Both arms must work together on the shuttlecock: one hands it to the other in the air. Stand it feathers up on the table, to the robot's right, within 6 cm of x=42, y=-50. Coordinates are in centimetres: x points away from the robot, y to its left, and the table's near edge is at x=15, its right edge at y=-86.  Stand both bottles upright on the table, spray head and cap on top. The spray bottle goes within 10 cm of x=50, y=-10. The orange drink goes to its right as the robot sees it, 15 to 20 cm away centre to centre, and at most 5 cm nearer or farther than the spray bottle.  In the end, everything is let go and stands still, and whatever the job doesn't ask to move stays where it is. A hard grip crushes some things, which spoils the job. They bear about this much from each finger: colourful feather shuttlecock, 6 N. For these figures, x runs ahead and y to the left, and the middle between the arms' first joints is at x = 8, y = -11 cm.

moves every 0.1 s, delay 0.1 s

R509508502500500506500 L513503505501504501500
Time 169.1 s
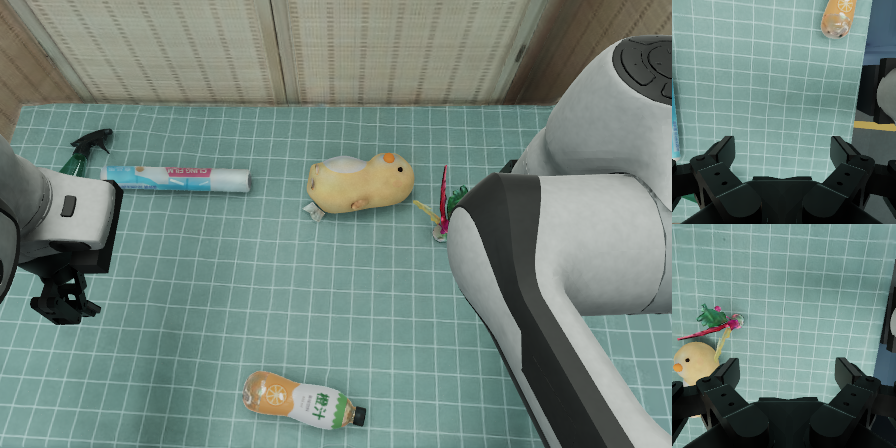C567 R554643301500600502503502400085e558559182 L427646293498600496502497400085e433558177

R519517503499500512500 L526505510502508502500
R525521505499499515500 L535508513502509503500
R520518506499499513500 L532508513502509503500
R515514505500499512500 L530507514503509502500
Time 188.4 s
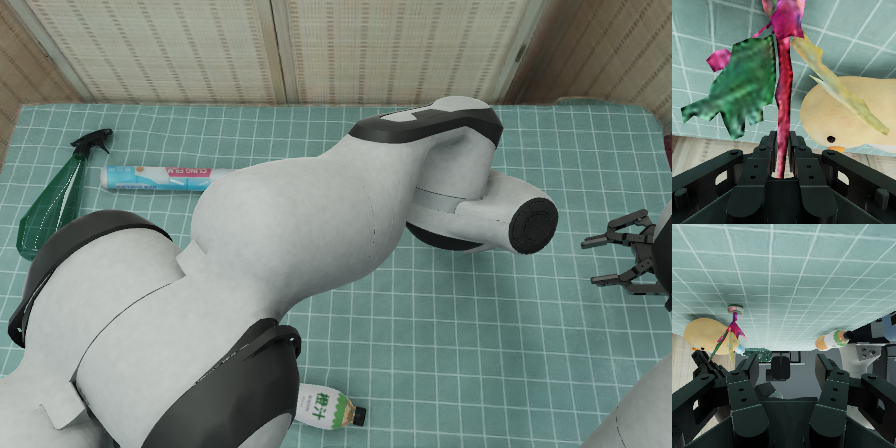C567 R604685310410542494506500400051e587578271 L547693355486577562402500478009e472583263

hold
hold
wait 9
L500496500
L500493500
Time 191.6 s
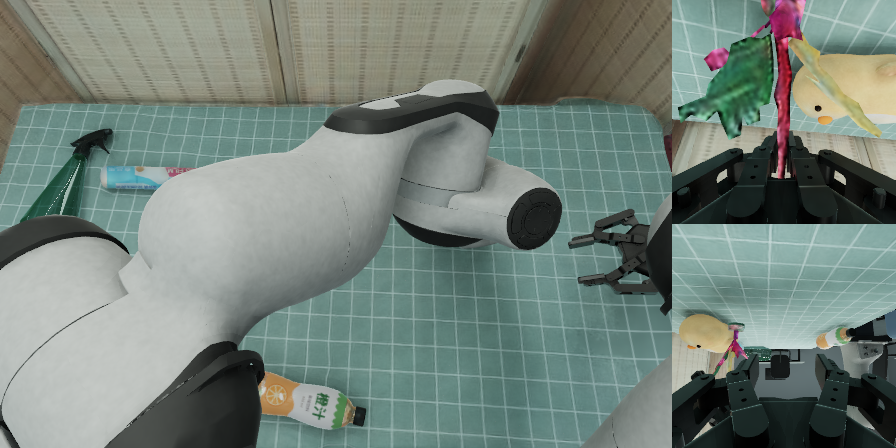C567 R594685310409542493507500400051e583575269 L544680353489576563401499484007e466574257

R467497501 L489488489500505499500
R467498501 L488488490500505499500
R465498501 L488490489500505500500
R464498502 L487490489500506500500
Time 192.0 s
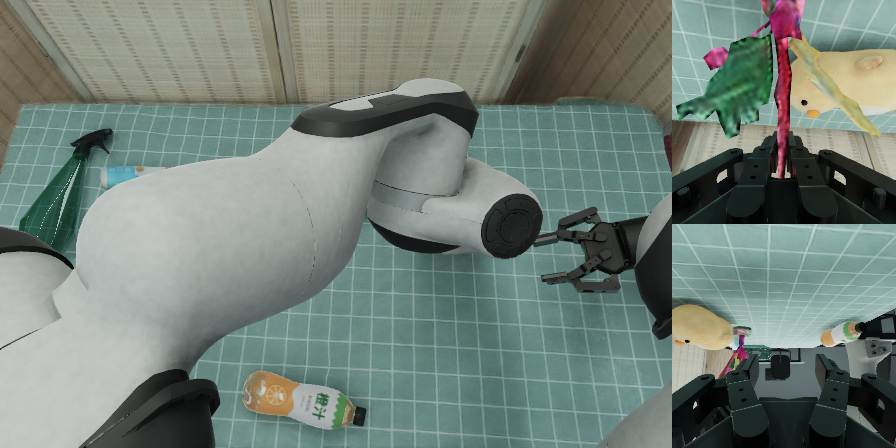C567 R580684311409542494507500400051e576569264 L539675348494577564400499491007e460568252

R465498502 L487489488501506500500
R465498502 L487489488500506499500
R465498501 L488490488500505500500
R465498501 L488490489500505500500
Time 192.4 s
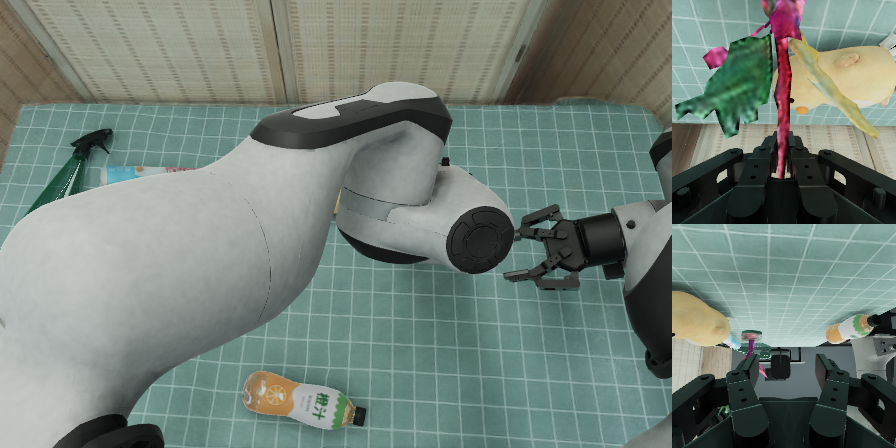C567 R565683311409542494507500400051e571564260 L534671343499577564400500500007e455562246

R465497501 L488490489500506500500
R465497502 L488490489500506499500
R465498502 L486489489500505499500
R465498502 L487489489500506500500
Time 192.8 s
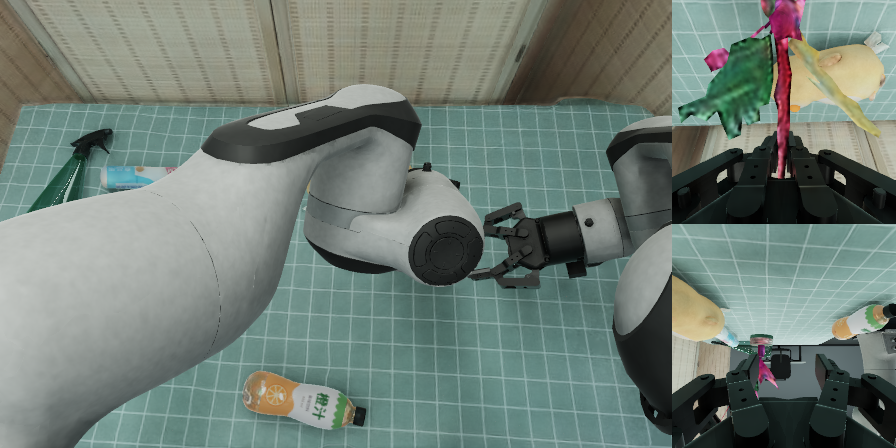C567 R552682312409542494507500400051e567561256 L529667339504577564400500507007e451558240

R466498501 L488489488500506500500
R467497501 L489491490500505499500
R471498501 L491493491500504500500
R476499501 L493494494500503500500
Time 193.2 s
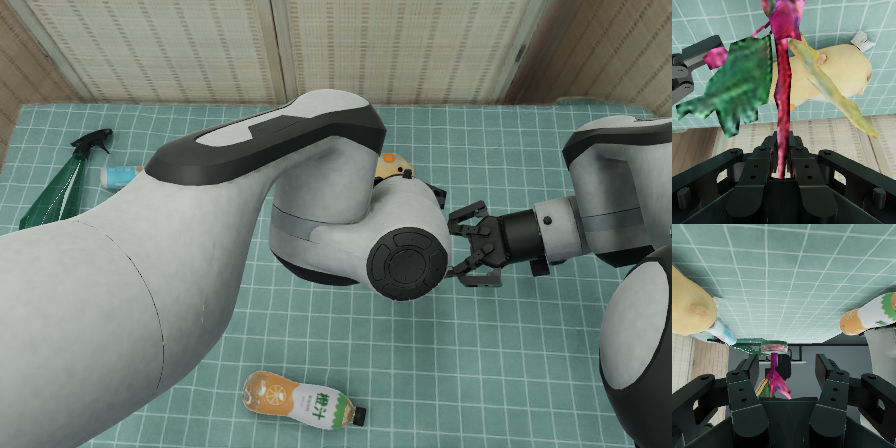C567 R538681312409542494507500400051e563559252 L524663335509577564401500515007e446555234

R482499501 L494495495
R487498501 L496497497500502499500
R489498501 L498499498
R490499501
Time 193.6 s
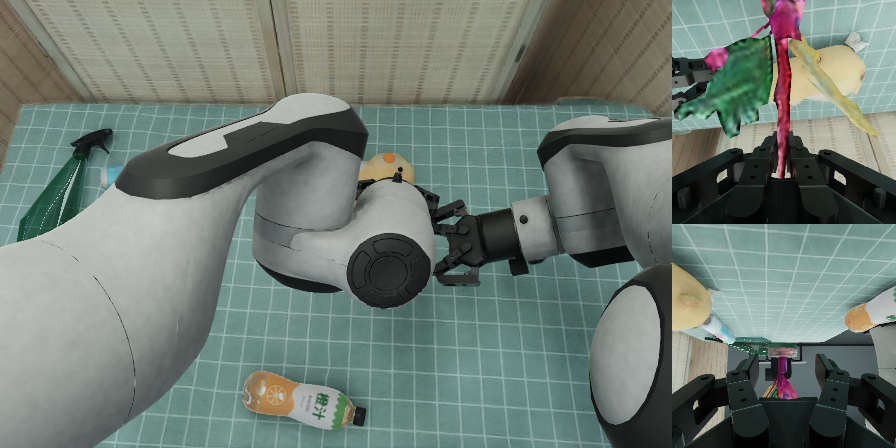C567 R530681312409542494507500400051e561558250 L522661333511577563402500517007e445554230

R491500501
R493499501
R493498501
R493499500
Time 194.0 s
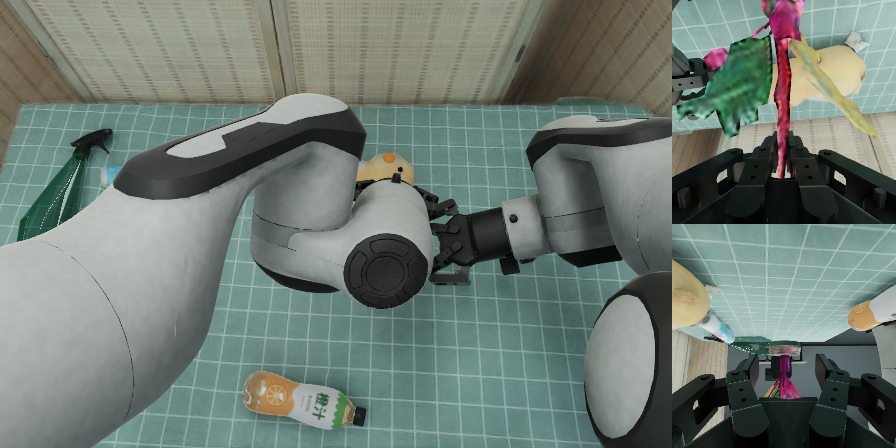C567 R527681313409542494507500400051e561557250 L522661333511577563402500518007e444554230

R492499500
R495500500
R498499501
hold
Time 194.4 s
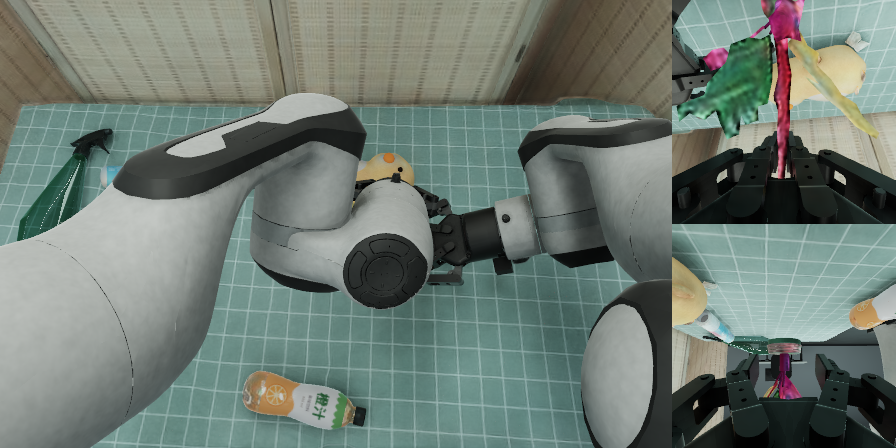C567 R525681313410542494507500400051e560557249 L522661333512576563402500518007e444554230

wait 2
R491505501
R483510501
R486510500
R489508500
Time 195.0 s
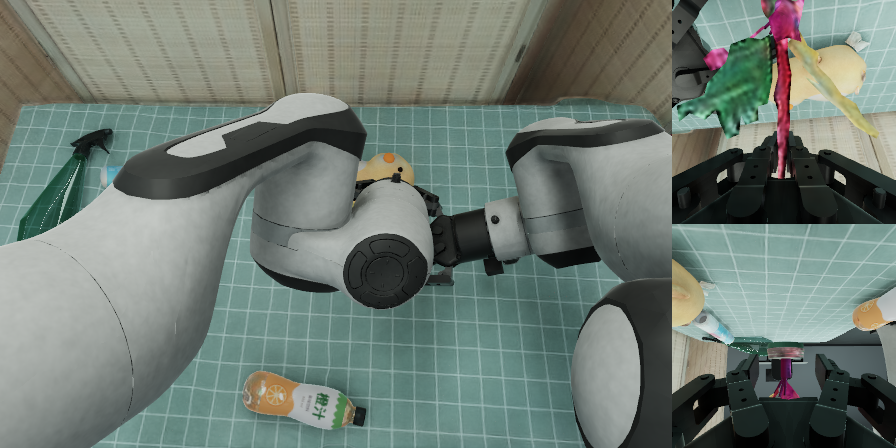C567 R521683313410542494507500400051e559558250 L522661333512576563402500518007e444554230

R491504501
R488506500
R491505500
R495503500
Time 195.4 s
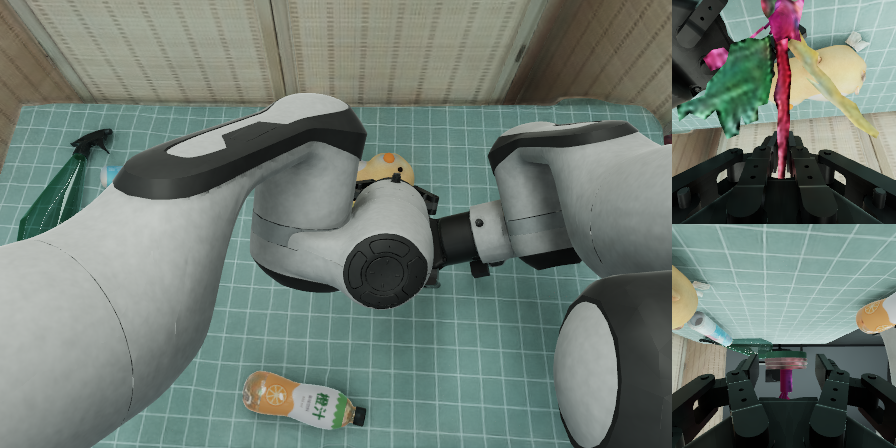C567 R516685313410543494507500400051e557558252 L522661333512576563402500518007e444554230

R495503500
R493504499
R492505500
R493504500
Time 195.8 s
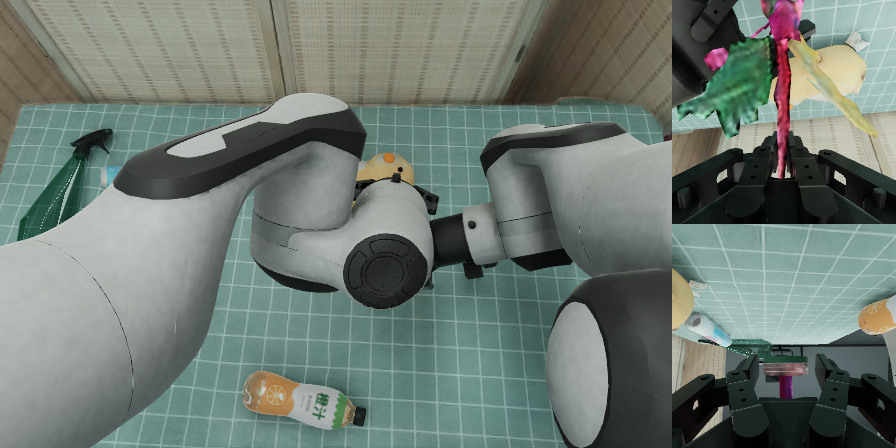C567 R514686312410542494506500400051e556559253 L522661333512576563402500518007e444554230

R494504500
R497503500500500500480
R499501500500500500480
R500500501500500500483
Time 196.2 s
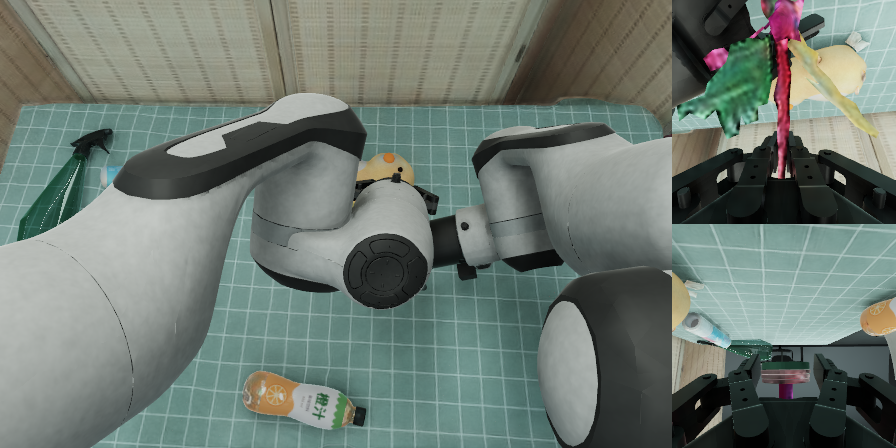C567 R512687312410542494506500400039e556559254 L522661333512576563402500518007e444554230

R500500501500500500492
hold
hold
hold
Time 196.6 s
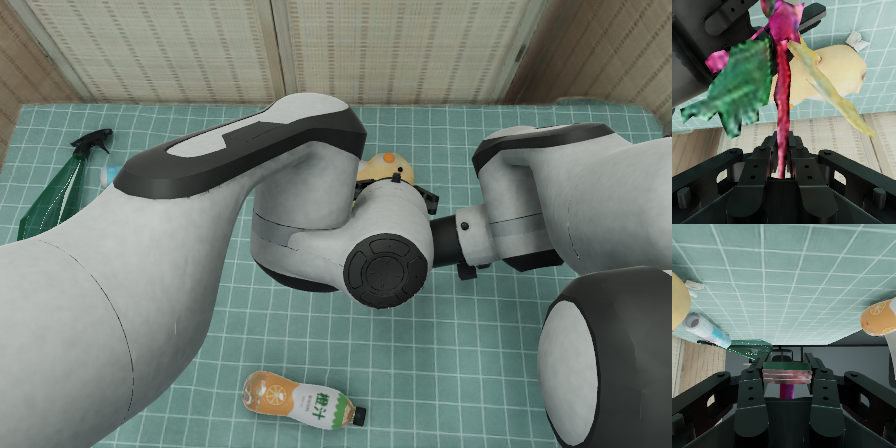C567 R512687313410542494506500400031e556559254 L522661333512576563402500518007e444554230

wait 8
L500500500500500500529
L500500500500500500529
L500500500500500500526
L500499501500500500517
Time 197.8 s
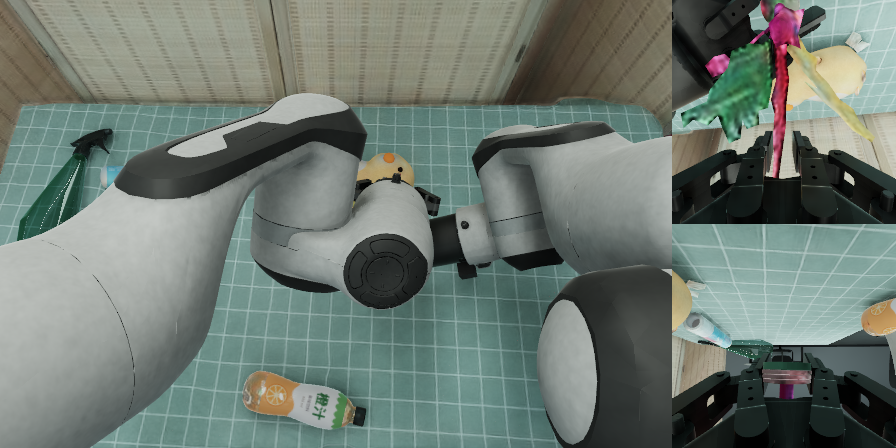C567 R512687313410542494506500400031e556559254 L522661333512577563402500518024e445554231

L500498501500500500507
hold
hold
hold
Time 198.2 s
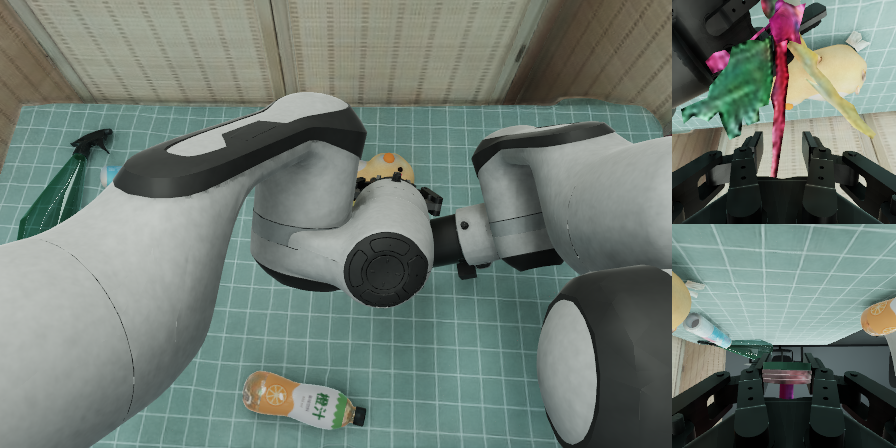C567 R512687313410542494506500400031e556559254 L522661333512576563402500518036e445554231

hold
hold
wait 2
L498489490
L496477481
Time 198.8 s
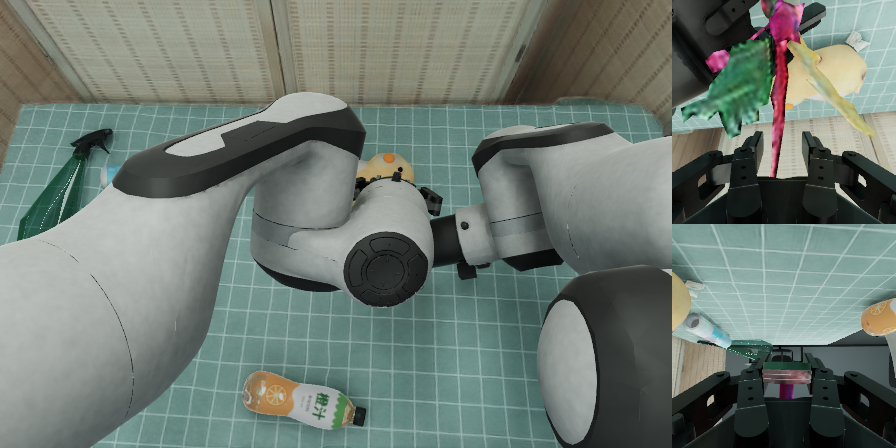C567 R512687313410542494506500400031e556559254 L522660333512577563402500518036e444554229

L497481484
L495487482499497501500
L495491478497495500500
L495484474498495500500
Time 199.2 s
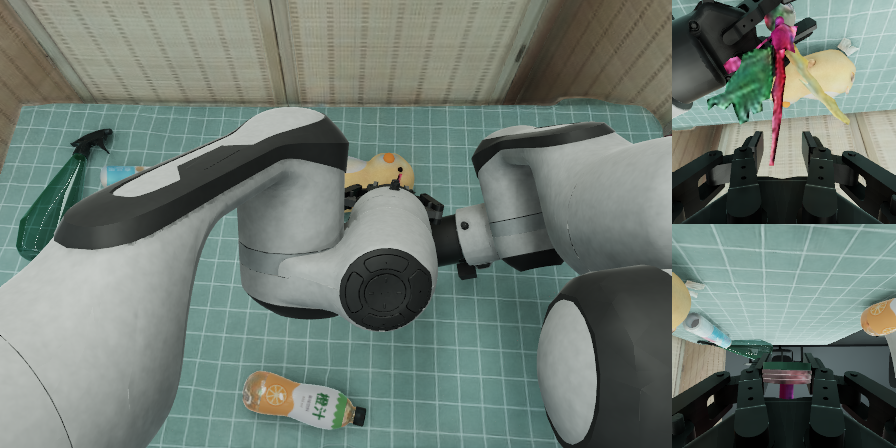C567 R512687313410542494506500400031e556559254 L521653325510577563401500515036e441552220

L492494473497490500500
L490512474494484500500
R515503498 L492519473493482499500
R529507496 L492515474494483499500
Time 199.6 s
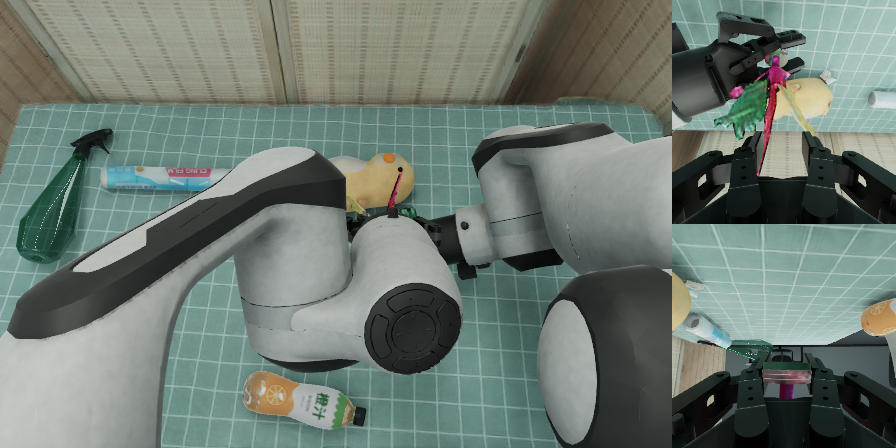C567 R513687312410543494506500400031e556559254 L517653314499581559400501497036e438551211

R524505497 L494508485497490500500
R521504497 L496507489497493500540
R523506497 L496507488497490499540
R536509496 L495511483496488500540
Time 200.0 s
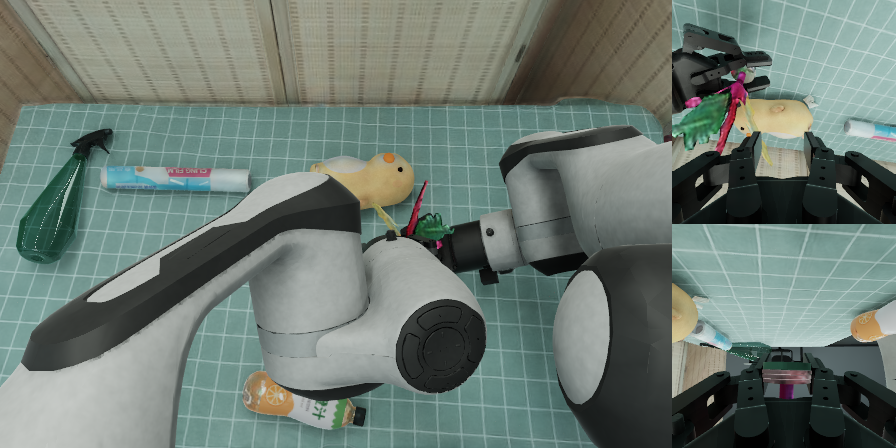C567 R523690311410543494506500400031e559560256 L514658307491584553402502480044e438551209

R526505498 L499507489498493500536
R521504498500500500500 L498507490497493499527
R523506497 L495509488496490499518
R536509495 L494512483496489500509
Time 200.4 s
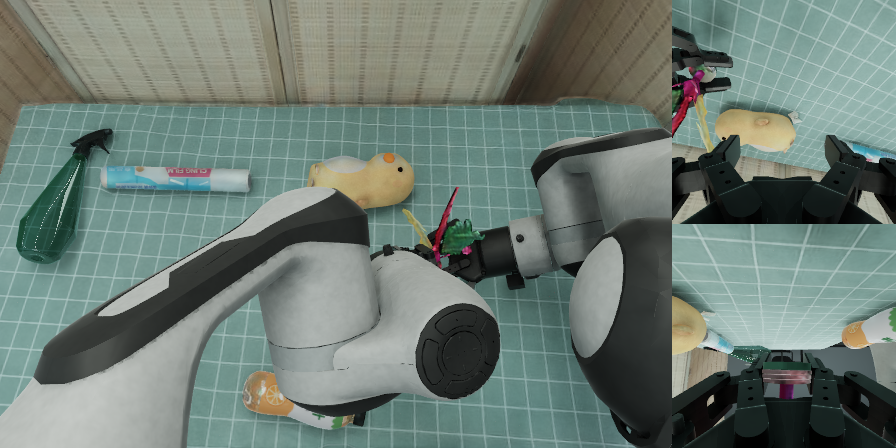C567 R536693309410543495506500400031e563562259 L511662301483588545406501465085e438551209

R525505497 L499507489498493500500
R522504499500500501500 L498507490498493499500
R524506498 L495509488497490499500
R536509495 L494512483496489500500
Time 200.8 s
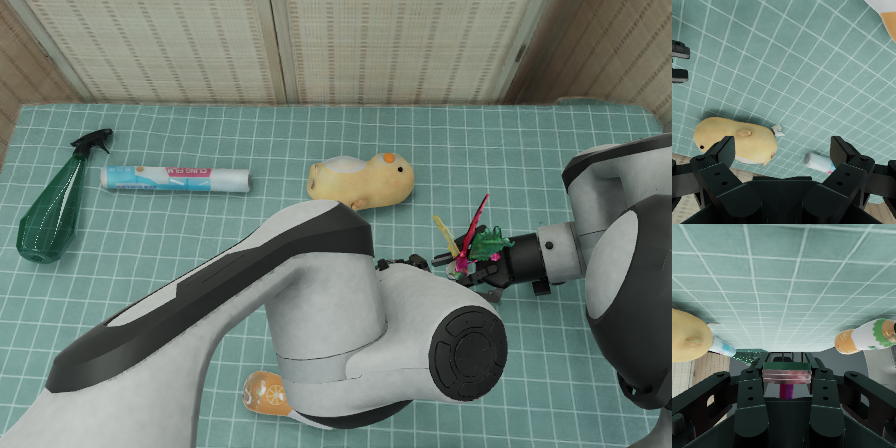C567 R546695308409542495505500400031e567565262 L509665296479589540411500454085e439551209

R526505497 L499507489497493500500
R521504498500500500500 L498507490497493500500
R524506498 L496509488497489499500
R536509495 L495512483496488499500
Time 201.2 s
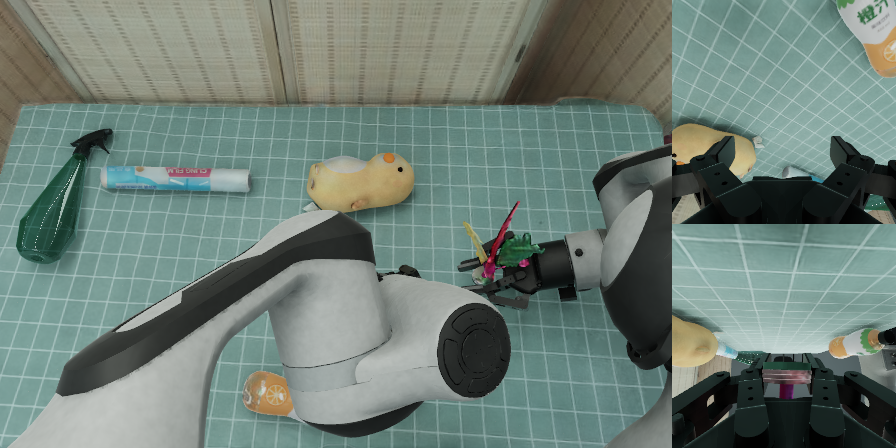C567 R557697306409542496505500400031e571568265 L507668291475591533418498443085e439551210

R526505497 L499507489498493500500
R522507498 L497507489497493500500
R523510498500500499500 L496510486496489499500
R532513496 L495512482496488499500
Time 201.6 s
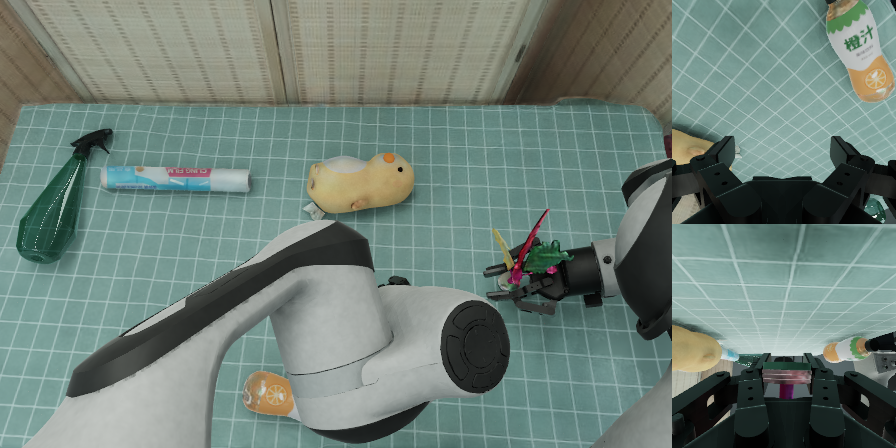C567 R569700305409542496504500400031e576572269 L505672285471593524427495432085e440551210

R529518493 L495512481496487500500
R522524495 L494514478495485500500
R512522498 L496511485496489499500
R507517500 L495512484496489499500
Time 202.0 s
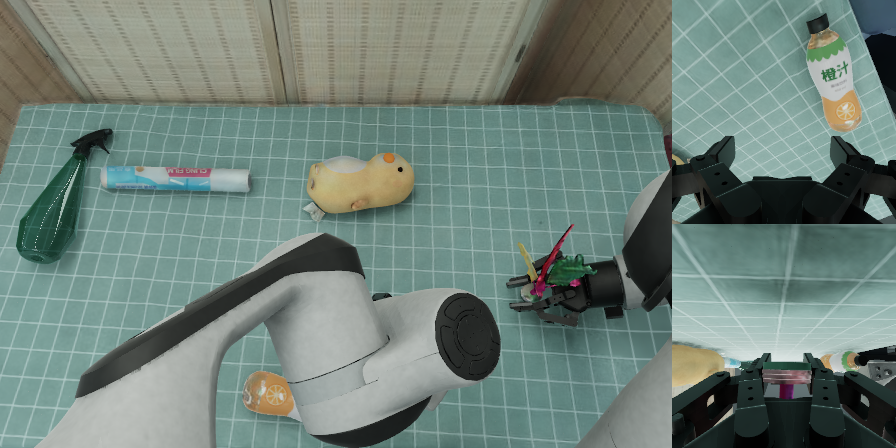C567 R580709302409542497503500400031e583579274 L502678277468594512442490419085e441551211

R506513501 L493514479495485499500
R504510500 L495511484496490500500
R501510501 L497509488497492499500
R500507502 L498508488497489499500
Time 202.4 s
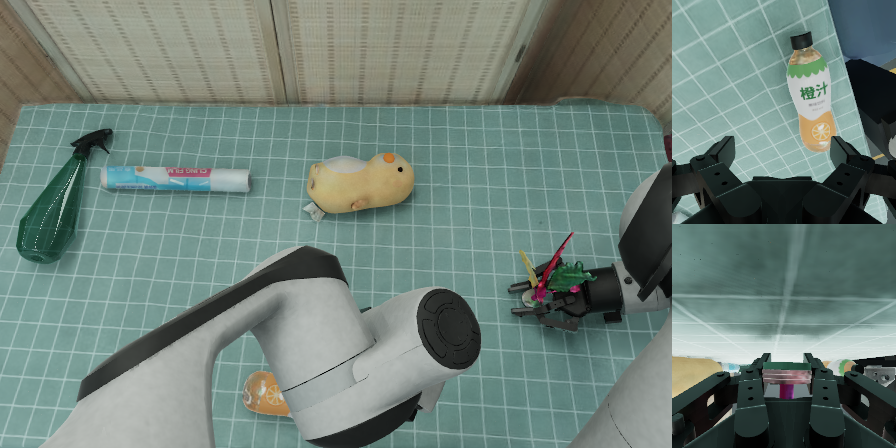C567 R582714301409542497503500400031e585584277 L499682270468595501456486411085e442551212

R500508502 L495510485496490500500
R500507501 L498507491498494500500
R500503502 L499505493499495499500
R501501502 L499505493499494499500
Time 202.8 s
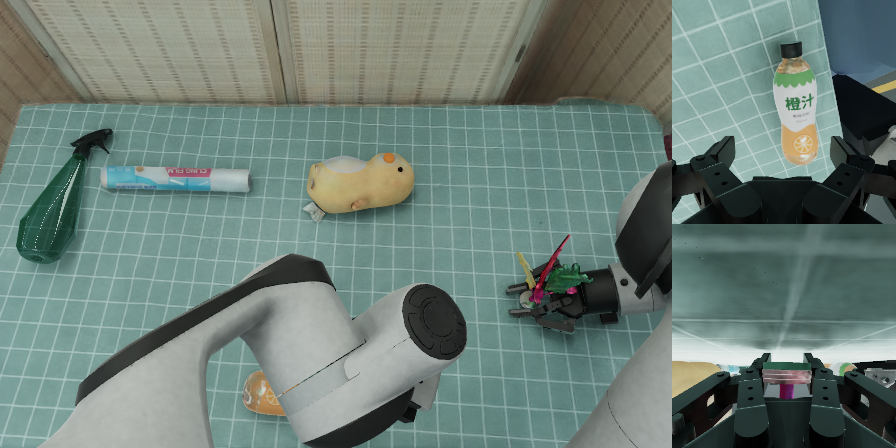C567 R581716301409542497503500400031e586586278 L498685265469595493467482407085e442551213

R501501502 L498505493499495500500
L499504495499496500500
L499503495499496500500
L499504494498496500500
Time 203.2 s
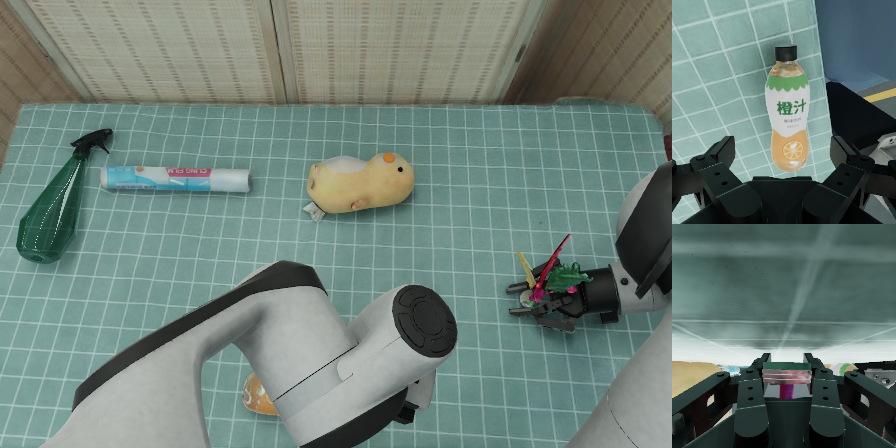C567 R582716302409542497503500400031e586586278 L497687262470595489474480406085e442551213

L499504495499496500500
L500503498
hold
hold
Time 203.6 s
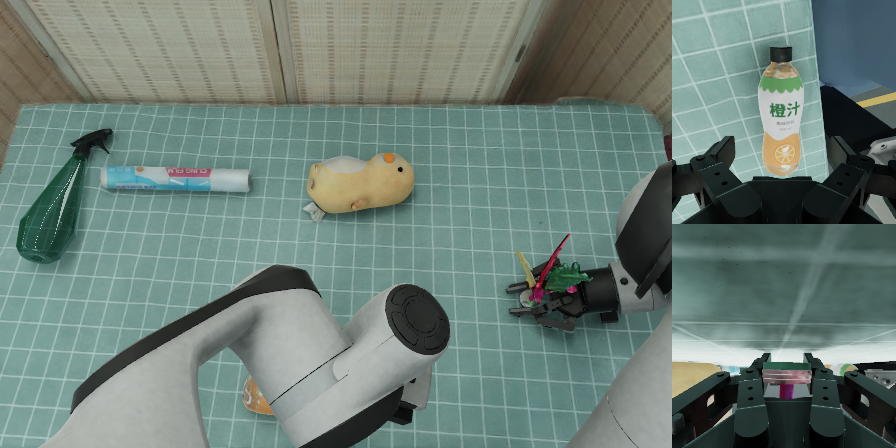C567 R582716302409542497503500400031e586586278 L496688260470595486478479405085e442551213

hold
R500500500500500500527 L497515499
R500500500500500500527 L492529497
R500500500500500500524 L493524497
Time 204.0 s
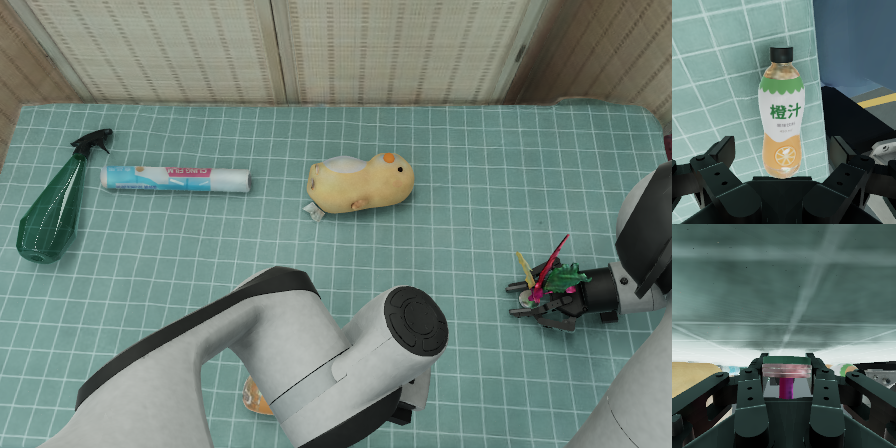C567 R582716302409542497503500400043e586586278 L494694259470594486478479405085e443552215

R500500500500500500515 L494521499
R500500500500500500506 L493522500
L491529497
R510495500 L492531497
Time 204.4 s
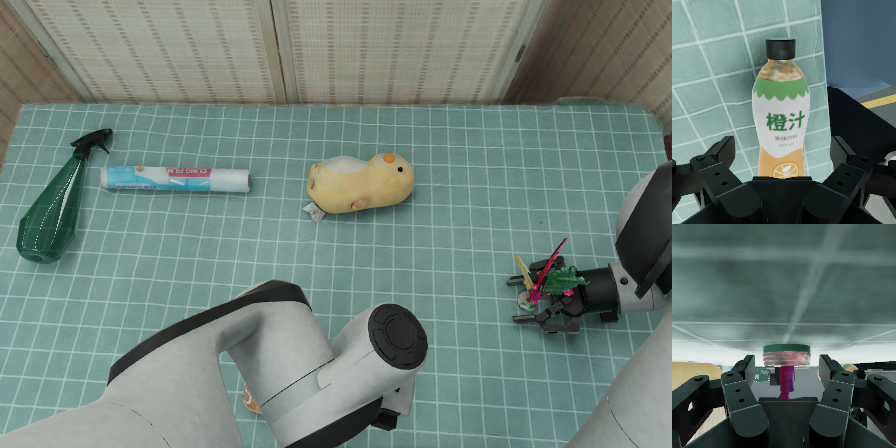C567 R582716302409542497503500400058e586586278 L492702258470594486478479405085e447553222

R521490501 L493527499
R529485500 L492525498
R529484499 L493523498
R527483499 L497510501500500499460
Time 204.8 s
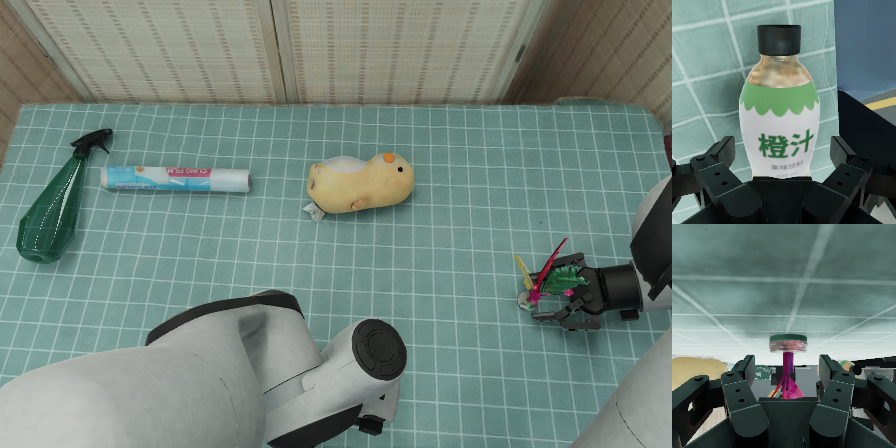C567 R592712302409542498503501400058e589586276 L488715256471594486478479405085e452556232

R528481501 L500502501500500500460
R527480501 L500498501500500500460
R522482499 L500499500500500500460
R515485498 L500499500500500500460
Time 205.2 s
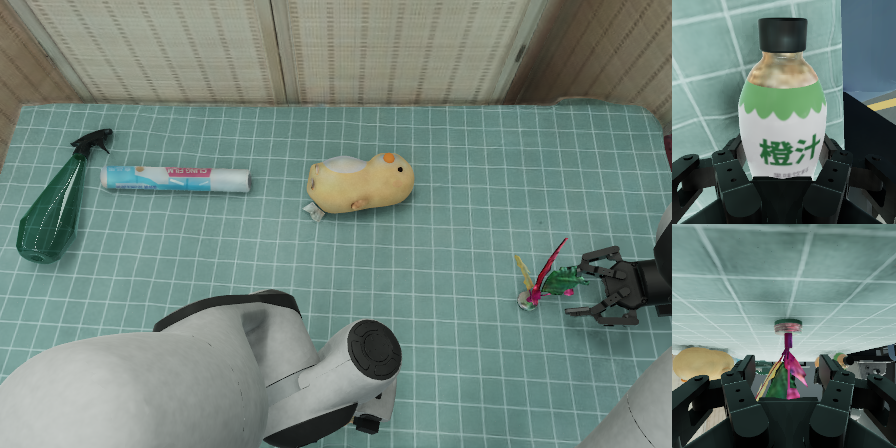C567 R602705303409542498503501400058e593585273 L488715257471595486478479405059e453557234

R512488499 L500500500500500500460
R509491500 L500500500500500500460
R508492499 L500500500500500500460
R506493499 L500500500500500500460
